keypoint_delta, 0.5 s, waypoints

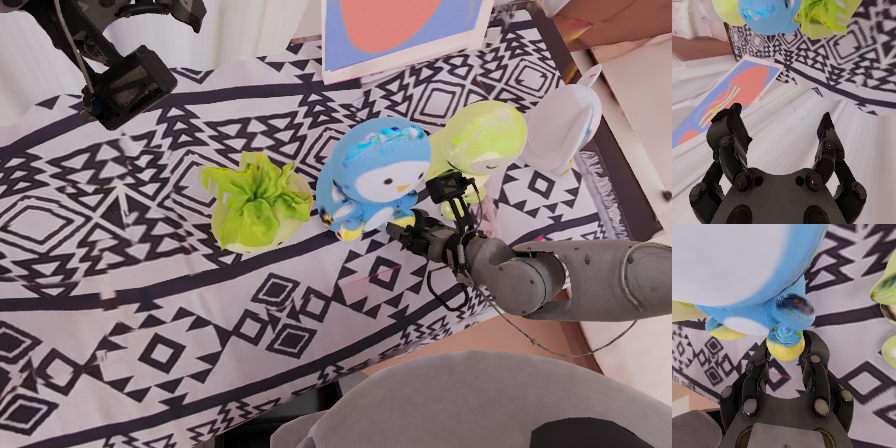R 331 815 212, -53 70 48, 84 39 37, 39. L -55 482 304, 60 77 21, -70 64 -33, 95. Camera 856, 25 94 24, 97 -26 0

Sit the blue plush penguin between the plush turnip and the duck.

R497504501534517513468487484 L500500500497503498503497501
